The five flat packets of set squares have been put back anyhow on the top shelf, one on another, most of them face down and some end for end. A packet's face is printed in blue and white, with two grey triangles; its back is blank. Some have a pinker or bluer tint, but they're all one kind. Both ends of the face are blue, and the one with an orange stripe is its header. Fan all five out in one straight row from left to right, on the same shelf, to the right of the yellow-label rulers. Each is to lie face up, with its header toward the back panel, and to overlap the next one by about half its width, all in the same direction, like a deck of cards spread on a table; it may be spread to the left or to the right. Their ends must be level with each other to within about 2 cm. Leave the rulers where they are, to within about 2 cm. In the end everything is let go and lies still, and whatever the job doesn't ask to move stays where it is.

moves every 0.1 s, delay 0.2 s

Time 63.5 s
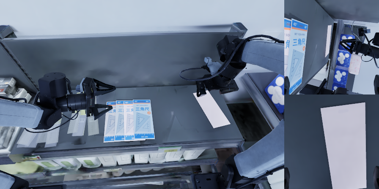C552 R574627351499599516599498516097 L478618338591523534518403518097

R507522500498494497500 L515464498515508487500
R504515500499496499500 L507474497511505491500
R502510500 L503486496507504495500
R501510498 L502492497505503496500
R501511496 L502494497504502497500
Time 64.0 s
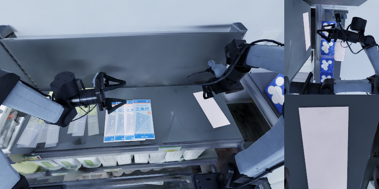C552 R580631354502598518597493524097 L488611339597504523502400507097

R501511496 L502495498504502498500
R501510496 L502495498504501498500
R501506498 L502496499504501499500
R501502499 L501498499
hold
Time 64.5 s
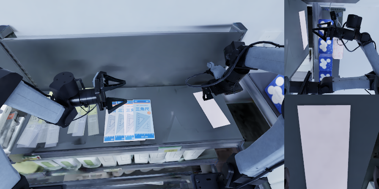C552 R581634353502599517597494525097 L488610339598501521500400505097

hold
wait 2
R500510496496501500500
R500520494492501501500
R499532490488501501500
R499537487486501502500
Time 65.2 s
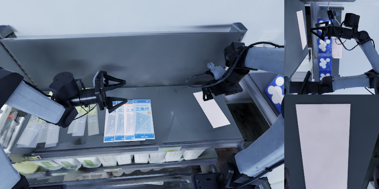C552 R581635353502599515597494525097 L488609339598500521500400503097

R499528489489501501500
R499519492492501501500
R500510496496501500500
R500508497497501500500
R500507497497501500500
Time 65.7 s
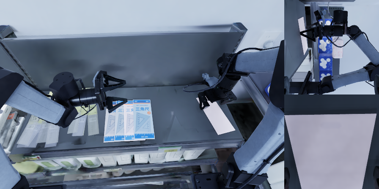C552 R580647349500600501597500526097 L488609339598500521500400502097

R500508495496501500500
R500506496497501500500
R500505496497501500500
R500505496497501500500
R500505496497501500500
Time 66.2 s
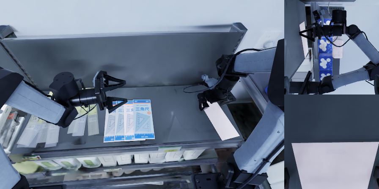C552 R580648349500600500597500526097 L489609339598501521500400503097

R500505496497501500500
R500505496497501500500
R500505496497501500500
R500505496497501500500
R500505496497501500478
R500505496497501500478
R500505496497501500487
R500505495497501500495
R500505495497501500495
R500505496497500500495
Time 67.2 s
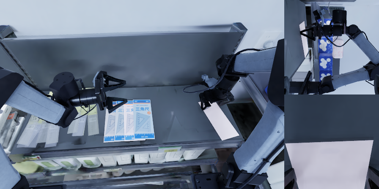C552 R580648349500600500597500526081 L489609339598501521500400503097

R500496495497500500505
R499486495497500500500
R495464495503505504500
R491443496509510508500
R480431497519518518500
R469429500527523526500
R455442497526524537500
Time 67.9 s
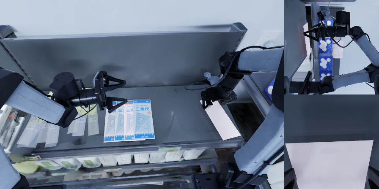C552 R580641348497600504598502521081 L489609339598501521500400503097

R445453497524522544500
R436460502520517550500
R430459505519513553500
R424458507516506555500
R420456506513500556500
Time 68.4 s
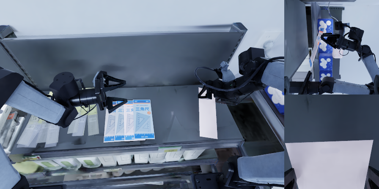C552 R565624343463586535592540498081 L489609339598501521500400503097

R415456505509493554500
R414455503507488552500
R413455502504483548500
R414457501501479545500
R416459500500475540500
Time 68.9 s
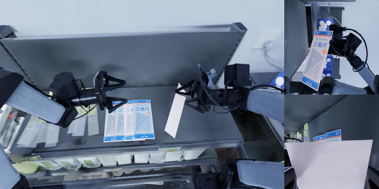C552 R535620341421549538552585498081 L489609339598501521500400503097

R418459497500472536500
R425461495502472531500
R432462494503472526500
R451459497507478521500
R469458498509484516500
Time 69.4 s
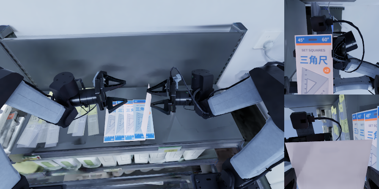C552 R505620339402518509517598490081 L489609339598501521500400503097

R484465496509490511500
R491474496508494507500
R494481495506495505500
R495484497506496504500
R495486497506496504500
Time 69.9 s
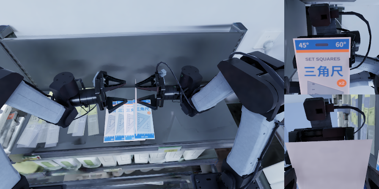C552 R496613339400504496504600492081 L489609339598501521500400503097

R495487498506497503500
R496489498505497503500
R497492499503498502500
R499495500
R499498500
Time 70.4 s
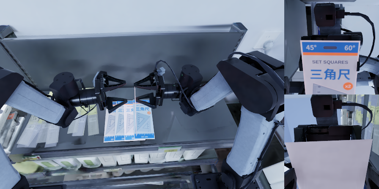C552 R495611338400501493501600496081 L488609339598501521500400503097

hold
hold
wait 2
L508500493506503501500
L515501486513506502500
L523501478513509502500
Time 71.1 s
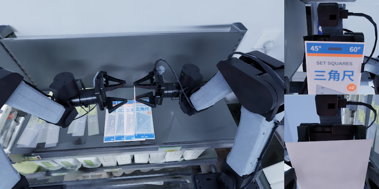C552 R495609338400500492500600498081 L489609338598501521500400503097

L526501474509510501500
L523501476505509500500
L519501479503508500500
L512501486503505500500
L507501492503503500500
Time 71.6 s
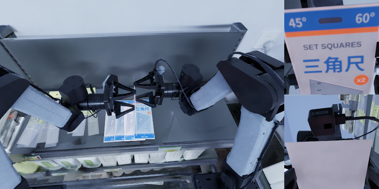C552 R495609338400500492500600498081 L498609329600501508501400494097

L503501497
L501501499
hold
hold
L501501500501500500477
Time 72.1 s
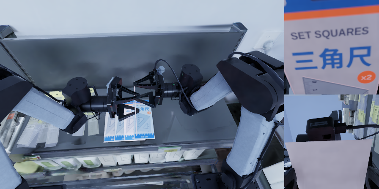C552 R495609338400500492500600498081 L500609326600501505501400492097

L501501500501500500477
L501501500501500500487
L501502500500500500493
L501502500500500500493
L501502500500500500493
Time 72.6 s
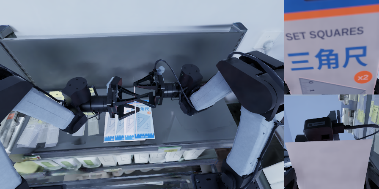C552 R495610338400501492501600498081 L501609326600500505501400491083

L501502500
L500502499
hold
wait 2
L500501499500501501516
L500501499500501501516
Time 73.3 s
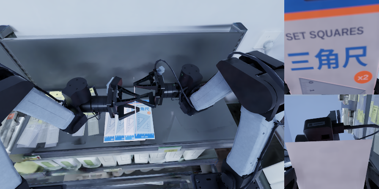C552 R495610338400501492501600498081 L501609326600500505500400491082

L500501500500500501511
L499500502
L499499502
L499499502
L498498497498499499500
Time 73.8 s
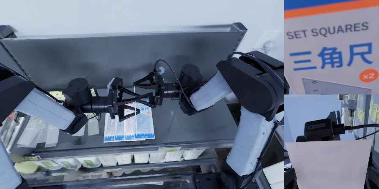C552 R495610338400501492501600495081 L501610325600501504501400490097

L497497492497499499500
L496496484495498499500
L495495479494497499500
R502500501 L496495477494498499500
R502500502 L497494480495498498500
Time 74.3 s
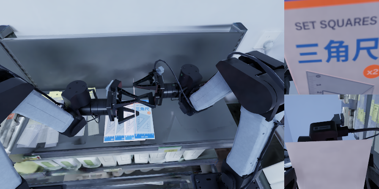C552 R494610337400501491501600498081 L500611323600502506502400494097

L498493487496498498500
L498492491497499498500
L499492495
L500493497
L500493498
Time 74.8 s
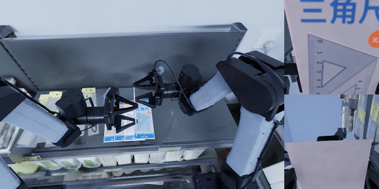C552 R494610337400500490501600498081 L499611317600502508502400499097

L500493498
L500493498
L500493498
L500493498
L500494499
L500495500
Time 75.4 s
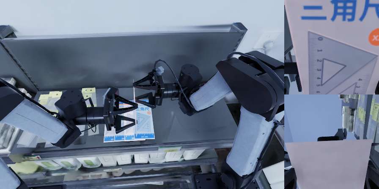C552 R494610337400500490501600497081 L499611316600502508502400501097

L500496501
L500497501
L500497501
L500498501
hold
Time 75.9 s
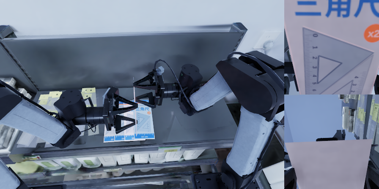C552 R494610337400500491501600497081 L499610316600501508501400501097

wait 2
L500498501501499500500
L500497501502499500500
L500497500502500500477
L500499500501500500477
L500502500501500501487
L501500500501500500495
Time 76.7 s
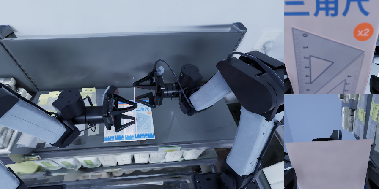C552 R494610338400500491501600497081 L499608316600500508500400500084

L501500500501500500495
L500500500501500500495
L500500500501500500505
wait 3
R500501499500500499518
R500501500500500499518
R500500500499500499512
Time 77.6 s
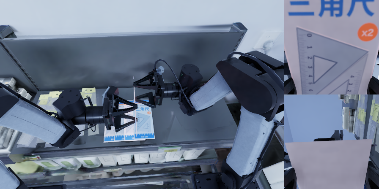C552 R494610338400500491501600498083 L499609316600501508501400500080

hold
R509497500
R517496500
R531495500502510496500
R538495498504519492500
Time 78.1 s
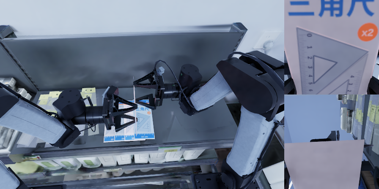C552 R495611338400502492502600497097 L499609316600500508501400499080

R541495496506525484500 L504502502498499503500
R540500502506529478500 L508503504496497505500
R541510504503529471500 L514507509491494512500
R543522503498529465500 L519510514487491519500
R545530501492525459500 L519517516484489526500
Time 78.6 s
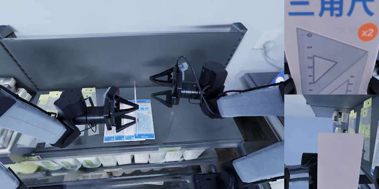C552 R510602339403512520514599508097 L500609316600503508503400500080

R547528500490522456500 L516526516482488533500
R551522499489516453500 L511538513480488539500
R555522494487512451500 L506545510480489544500
R559521489483505450500 L501547506482491547500
R561519485480500450500 L497548504484493549500
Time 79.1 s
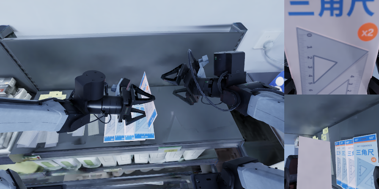C552 R526603342428551547558582500097 L511607322594529517527405513080

R565517483476494451500 L494554501485496552500
R567514479473489453500 L489558498485499555500
R571510476470484458500 L484557495487502556500
R573506473469481463500 L480553493489505557500
R567503472471481471500 L476552490490508558500
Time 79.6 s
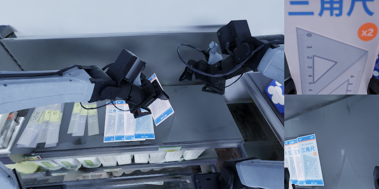C552 R548604344470589534593535490097 L519614328569571515567430523080

R558500472473482478500 L473551489491510559500
R541499475479485486500 L467553487491512557500
R528498479484489491500 L462552485491513556500
R514499483489493495500 L457547484491510545500
R506499488492496497500 L455540484492506533500
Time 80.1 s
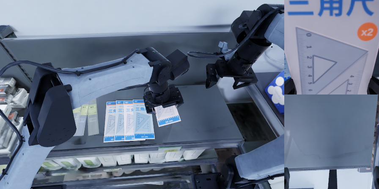C552 R572604340497600506600503502097 L526628331524597507596476515080

R501500492494498499500 L452532482492502525500
R500500495495499500500 L464524487495500517500
R500500496496500500500 L477513493498499510500
R500500496496501500500 L486504498500499506500
R500500496497501500500 L489497500501499504500
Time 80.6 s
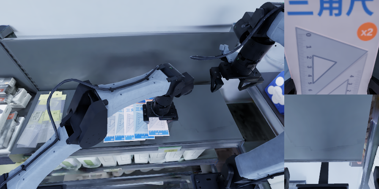C552 R575604338500600501600500508097 L519646326495600499600505507080

R499500497 L488496499500499504500
L486498498500499505500
L485498497499499506500
L485496497499498506500
L485496497499498506500
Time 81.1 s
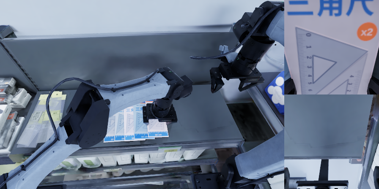C552 R575604337500600498600500508097 L519648327496600500600504507080

L485496496499498506500
L485496496499498506500
L485496496499498506500
L486496496499499506500
L488496496499499505500
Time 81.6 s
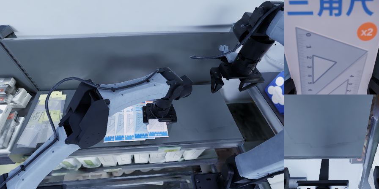C552 R575604337500600498600500508097 L519648327495600500600505507080

L491497496499499504500
L494497498
L498498499
hold
hold
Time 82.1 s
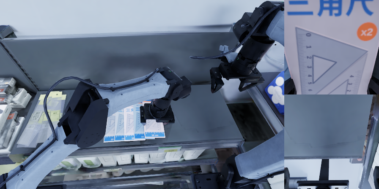C552 R575604337500600498600500508097 L515647326490600499599510507081

L502499501
L502499501
L503499501
L503499501
L502499501
L502499501
L502499501
L502500501
L502500501
L502500501
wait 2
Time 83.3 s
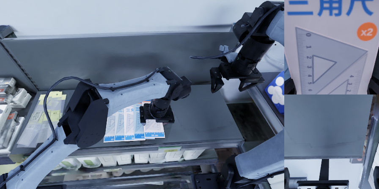C552 R575604337500600498600500508097 L515647326490599499599510508081

hold
L501499500499500499518
L500499500499500499518
L500500499499500500512
L500500499
L499492499
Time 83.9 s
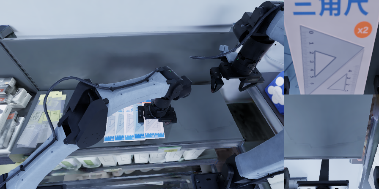C552 R575604337500600498600500508097 L516647326491600500599509508097

L498484498
L492465497501500501500
L487450495503501502500
L478438494510501503500
L474426497518501502500
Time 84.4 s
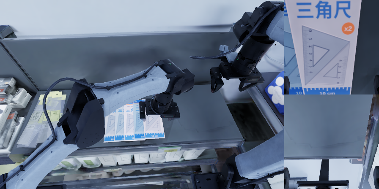C552 R575604337500600498600500508097 L517639327494600502600505508097

L465426498524500501500
L463433498527500501500
L465451502524499501500
L471465508521498501500
L481482511515498502500
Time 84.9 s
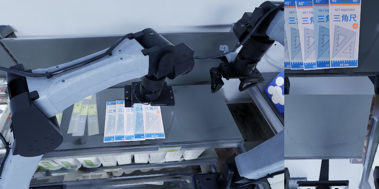C552 R575604337500600498600500508097 L506608324497597524600501507097

L486493509510498503500
L494501508506499503500
L497506506504499503500
L499506505503499503500
L499506505503499503500
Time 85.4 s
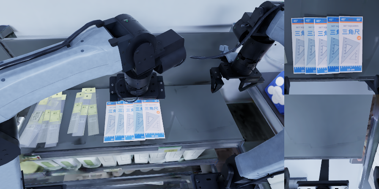C552 R575604337500600498600500508097 L499598325498593537600499508097

L499506504502500503500
L499506504502500502500
L499507503
L500505502
L500501502
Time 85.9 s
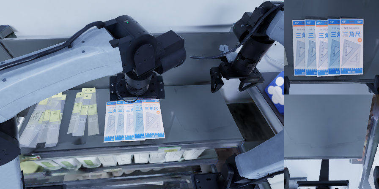C552 R575604337500600498600500508097 L498599326497592539600500509097

hold
hold
hold
hold
hold
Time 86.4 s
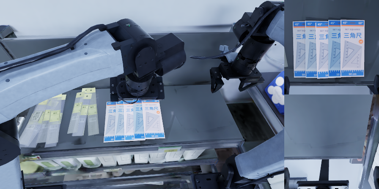C552 R575604337500600498600500508097 L498599326496592540600500509097

hold
hold
hold
hold
hold
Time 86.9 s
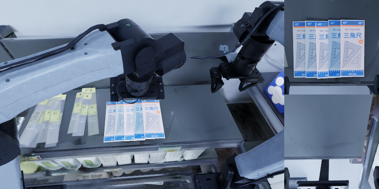C552 R575604337500600498600500508097 L498599326496592540600500509097

hold
hold
hold
hold
hold
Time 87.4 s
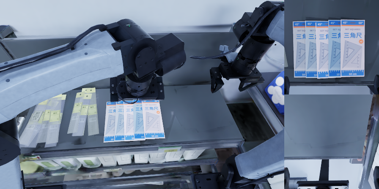C552 R575604337500600498600500508097 L498599326496592540600501509097

done
